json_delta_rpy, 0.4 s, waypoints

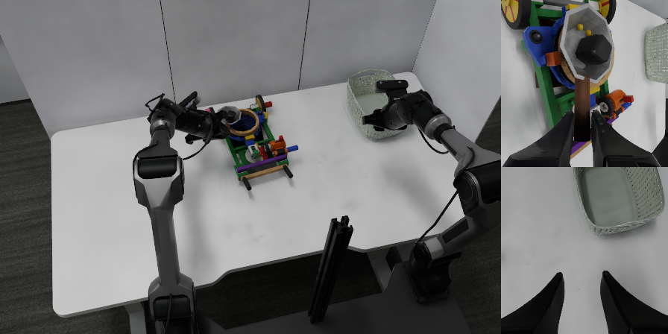R 352 -292 207, 52 -5 -85, -12 -99 -1, 32. L 467 110 131, 19 -68 -71, -7 -73 68, 14. Camera -433 230 1231, 57 -12 -81, -21 -98 0

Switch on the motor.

{"right": {"position": {"x": 0.9, "y": 0.0, "z": -0.4}, "rotation": {"roll": 0.1, "pitch": 0.0, "yaw": 0.7}, "grip": 0.33}, "left": {"position": {"x": 8.0, "y": -6.4, "z": -2.1}, "rotation": {"roll": 17.0, "pitch": -6.4, "yaw": -1.6}, "grip": 0.00}}
